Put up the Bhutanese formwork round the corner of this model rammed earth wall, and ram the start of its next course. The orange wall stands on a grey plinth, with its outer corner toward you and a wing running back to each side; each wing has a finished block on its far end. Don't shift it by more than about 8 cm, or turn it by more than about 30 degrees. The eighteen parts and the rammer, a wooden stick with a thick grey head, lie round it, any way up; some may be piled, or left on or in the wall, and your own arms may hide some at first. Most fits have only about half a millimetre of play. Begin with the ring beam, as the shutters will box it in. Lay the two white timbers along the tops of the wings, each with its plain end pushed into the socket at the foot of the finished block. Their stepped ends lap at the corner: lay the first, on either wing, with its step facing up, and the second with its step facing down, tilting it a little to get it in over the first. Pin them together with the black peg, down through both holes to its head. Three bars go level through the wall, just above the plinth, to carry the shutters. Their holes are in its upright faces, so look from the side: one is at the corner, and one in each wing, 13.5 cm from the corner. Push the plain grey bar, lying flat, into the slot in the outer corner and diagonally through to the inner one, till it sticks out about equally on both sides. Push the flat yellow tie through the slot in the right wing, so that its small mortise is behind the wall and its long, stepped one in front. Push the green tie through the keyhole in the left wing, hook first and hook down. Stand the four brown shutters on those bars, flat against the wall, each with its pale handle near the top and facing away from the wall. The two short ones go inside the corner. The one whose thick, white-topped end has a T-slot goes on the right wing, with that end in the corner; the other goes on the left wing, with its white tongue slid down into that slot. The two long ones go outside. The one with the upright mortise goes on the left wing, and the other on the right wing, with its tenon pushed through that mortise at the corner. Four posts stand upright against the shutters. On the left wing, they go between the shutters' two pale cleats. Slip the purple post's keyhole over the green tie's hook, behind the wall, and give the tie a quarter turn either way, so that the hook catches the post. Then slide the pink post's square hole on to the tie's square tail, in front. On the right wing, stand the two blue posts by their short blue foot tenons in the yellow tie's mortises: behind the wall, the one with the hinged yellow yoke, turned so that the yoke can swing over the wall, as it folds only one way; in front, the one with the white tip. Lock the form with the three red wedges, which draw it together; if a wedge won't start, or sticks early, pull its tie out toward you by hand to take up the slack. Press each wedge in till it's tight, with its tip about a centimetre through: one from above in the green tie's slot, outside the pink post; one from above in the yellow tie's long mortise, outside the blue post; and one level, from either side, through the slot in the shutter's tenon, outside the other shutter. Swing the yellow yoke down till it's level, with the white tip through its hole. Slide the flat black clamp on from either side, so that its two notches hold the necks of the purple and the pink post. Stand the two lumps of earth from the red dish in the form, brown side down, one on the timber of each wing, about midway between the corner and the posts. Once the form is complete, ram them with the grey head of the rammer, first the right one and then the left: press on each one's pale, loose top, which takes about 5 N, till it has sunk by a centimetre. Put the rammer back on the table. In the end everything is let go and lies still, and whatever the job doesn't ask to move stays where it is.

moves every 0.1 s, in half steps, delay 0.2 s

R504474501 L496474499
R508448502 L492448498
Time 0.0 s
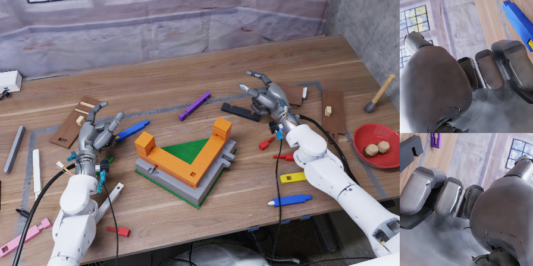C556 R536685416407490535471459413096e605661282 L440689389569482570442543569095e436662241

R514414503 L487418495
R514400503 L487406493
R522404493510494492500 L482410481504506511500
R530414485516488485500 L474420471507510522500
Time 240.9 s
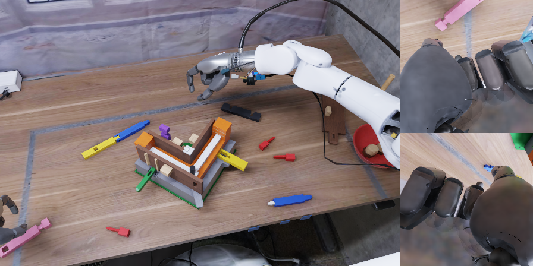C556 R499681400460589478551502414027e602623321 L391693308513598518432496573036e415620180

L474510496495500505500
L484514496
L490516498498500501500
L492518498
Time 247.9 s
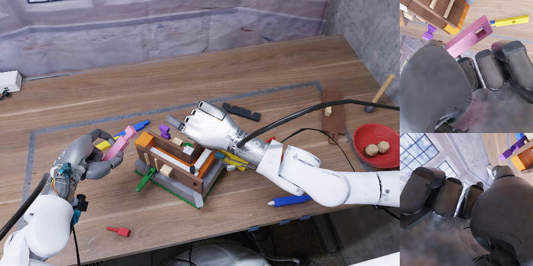C556 R490660355454561565560575472027e630631296 L454665343558567547437500578022e418644200

R487494458534490506500 L523502516503502495490
R489498460534490506500 L506502508
R488498464534492504500 L499498504
R485498466534492504500
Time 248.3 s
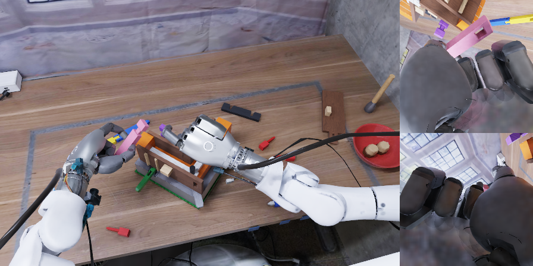C556 R488657348448543574558581494027e630635294 L460664346562562548439500579022e419647203

R483496469534490502500
R485498476533492501500
R491500488518496500500e490520489
R490502491515496499500e490518491
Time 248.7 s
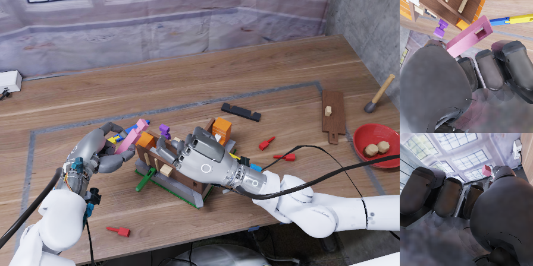C556 R484654341442522578555581519027e627640292 L460664347561562548438500579022e419647204

R487494493520496501500
R487496495518496502500
R489500504510496500500
R489502510506498499500
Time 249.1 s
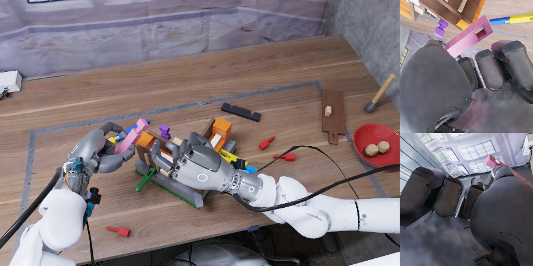C556 R482653339439511578554578531027e625643291 L460664347561563548438500579022e419647204

R487500511506500499500
R486498509508498500500
R490498508506498499500
R496500507
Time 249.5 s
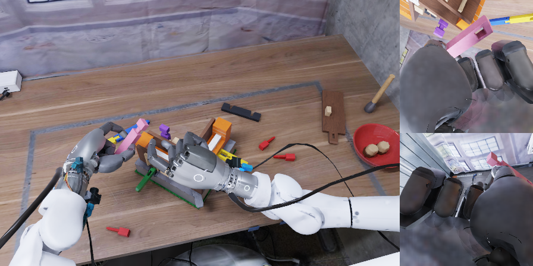C556 R479653339437506578553577536027e622644292 L460664347561563548438500579022e419647204

hold
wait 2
R487502520500500502500
R475504537498498501500
R471504545
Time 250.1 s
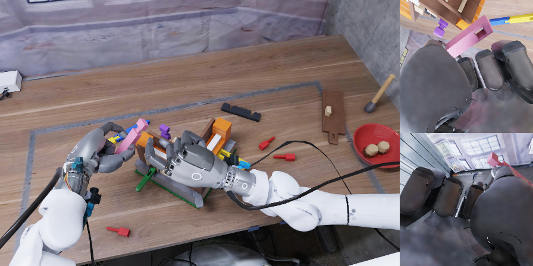C556 R478653341437505577553576538027e620645294 L460663347561563548438500579022e419647204

R476502540498498501500
R483502527
R486502523
R485502519
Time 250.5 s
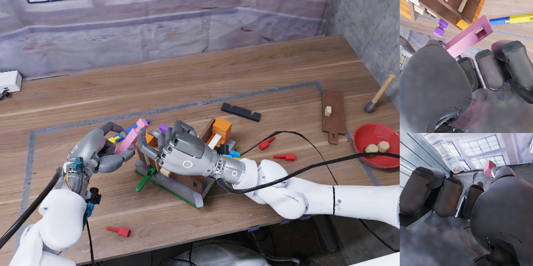C556 R473654348436506576551577538027e615646297 L460663347561563548438500579022e419647204

R491502514
R493502513
R491502512
R491500514
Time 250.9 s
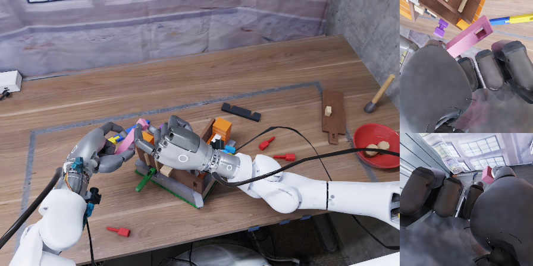C556 R470654351435506576551577538027e612647298 L460663347561563548438500579022e419647204

R493500511
R494502507498502500486
R493504503498500500486
R498504501500500500482
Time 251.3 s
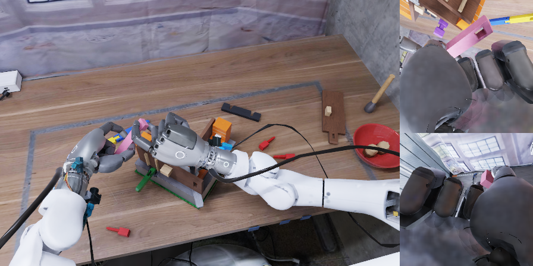C556 R469654353436506576551577537024e610647299 L460663347561563548438500579022e419647204

R501504502500500500487
R501502502500500500490
R501502502500500500491
R501502502500500500491
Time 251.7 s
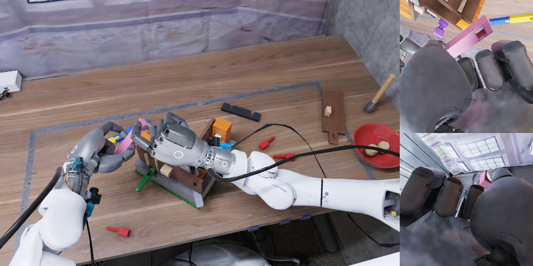C556 R468655353436506576551577537012e610647299 L460663347561563548438500579022e419647204

hold
hold
hold
hold
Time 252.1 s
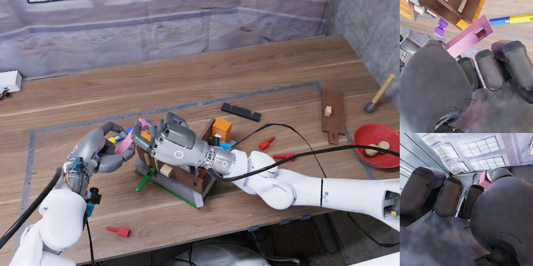C556 R468655353435506576551577538012e610647299 L460663347561563548438500579022e419647204

L500500500500500500514
L500500500500500500505
hold
hold
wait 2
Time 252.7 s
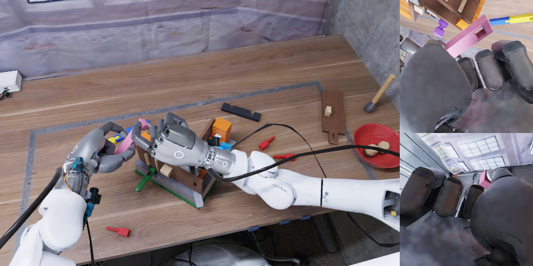C556 R468655353435506576551577538012e610647299 L460664347561563548438500579024e419647204

hold
L499500498500500500515
L497500495500500500515
R499498496 L489494487500500500507
R497496493 L480486481
R497496495 L470476479
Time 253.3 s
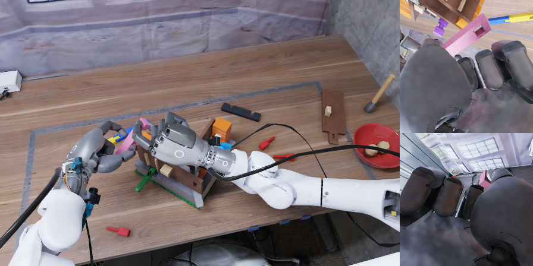C556 R469656354436506576552577537012e610647299 L460663346561562548439499579035e419646203

R499498496 L467474476
R499498496 L469474476
R499498498 L472480479
L484490488
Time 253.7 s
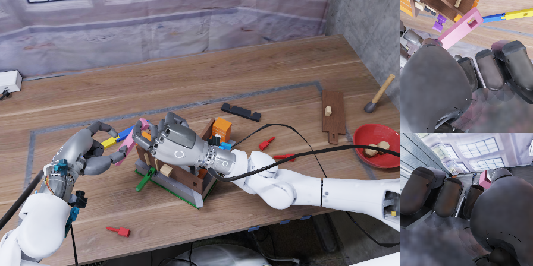C556 R469655354436506576552577537012e610647299 L455658342562562548439499579035e419644198

L493498494
L501502496
hold
hold
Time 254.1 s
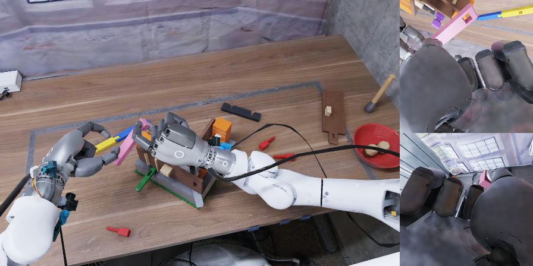C556 R468655354436506576551577537012e610647300 L452655340561562549438499579035e420643196

L498504500
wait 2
R494500488505494497491 L485492503500494500500
R489500479512488493491 L472482504500486500500
R486510474519484488491 L460500503503478505488
R484518474522482487491 L453526499503472507488
R491520488513490489491 L475534492500482502500
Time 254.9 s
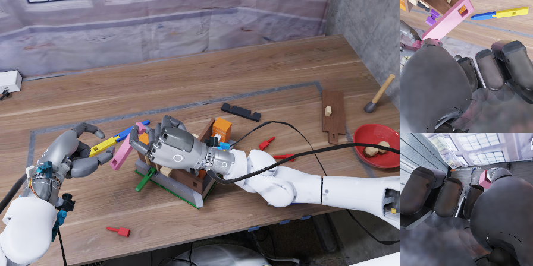C556 R466655350431503572551574545012e610646301 L448655341557563553433499574034e420644195

R492518490511492490491 L489542485500488502500
R490520483515488487491 L482552481501484506500
R488524481518486486491 L479570475497480505500
R488522483518488486491 L485576470497482505500
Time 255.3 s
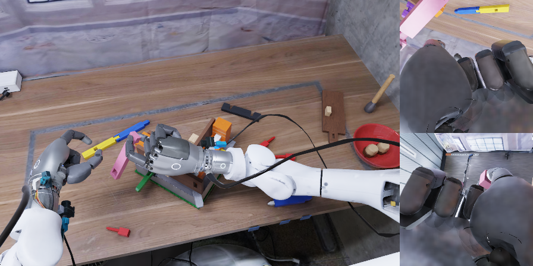C556 R464658345425501566551564558012e609644303 L441660340546564561423494564026e424645192

R486524480518490486491 L491576467499486506500
R487524478518490486491 L496580464497488505500
R487526478518490484491 L498582463497488505500
R486526480519490482491 L504578464498490508500
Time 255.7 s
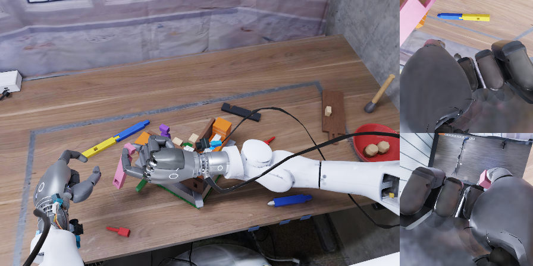C556 R461662339419501559551551570012e608641306 L437673334535566567416490554026e429647187

R487522478516492483491 L506578464496490507500
R485526476519492482491 L508576467497492505500
R485528476519492480491 L508568473499494504500
R488524481516494483491 L507558477
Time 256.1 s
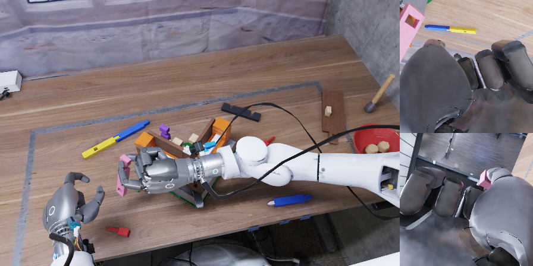C556 R458667334415504553551535579012e607638309 L436687328525568569413485547026e434648182

R491522486514496485491 L506548485498498501500
R494526488514498485491 L502540490
R496520491511498486491 L503530495
R497514493508498492491 L500518498
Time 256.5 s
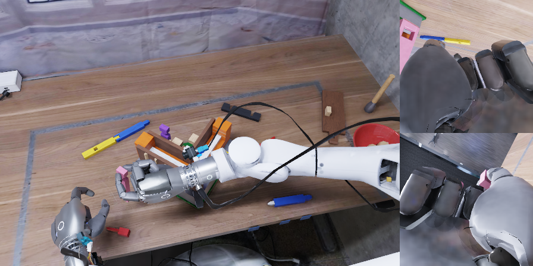C556 R456673331414508551551519584012e606636312 L437698324522569569412484545026e438649180

R500510502505500495491 L500508502
R503514507
R504514509503500497491 L501498502
R506516512503500495491 L501498502
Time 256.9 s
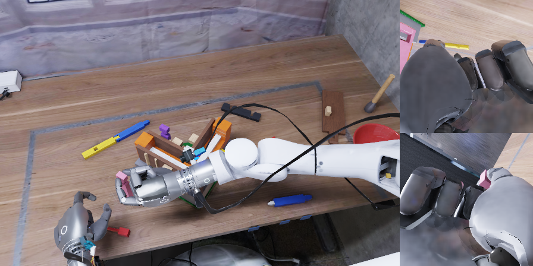C556 R455676329414510550551512585012e606634313 L437701323522570568412484545026e438649180

R506518512503502495491
R506514512
R504510509
R503506507
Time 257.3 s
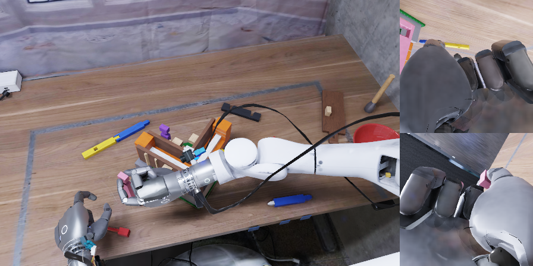C556 R456678330414511550551509585012e605634313 L437701323522569568412484545026e438649181

R503506505
R503506505
R503504505
R501502504
hold
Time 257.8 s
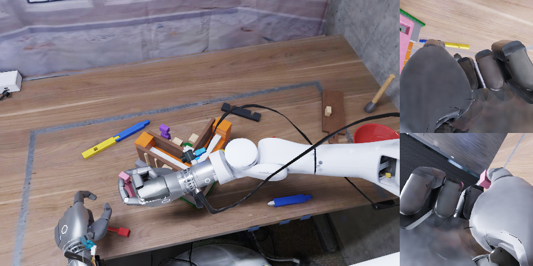C556 R456679331414512550552509585012e605634313 L437701324522569569412484545026e438649181

hold
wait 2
R505498505502498499491
R510498511
R512500517
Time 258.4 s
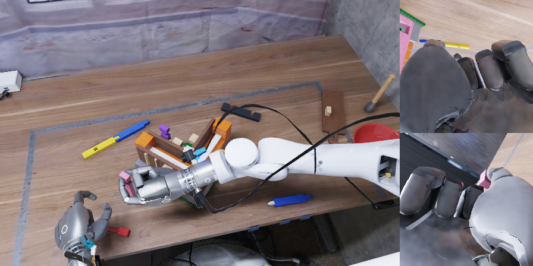C556 R457679331414512550551509585012e605634313 L437701324522569569412484545026e438649181

R510500519
R510498519
R508498516
R507498514
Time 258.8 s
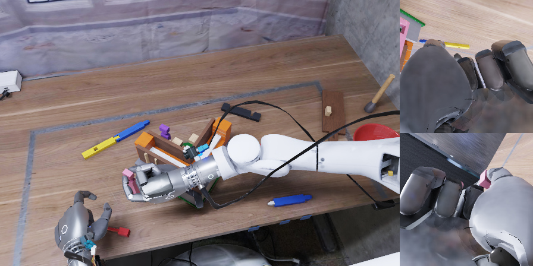C556 R458679333414512550551508586012e606633314 L437701324522569569412484545026e438649181

R507500514
R508500516
R507500514
R504500509
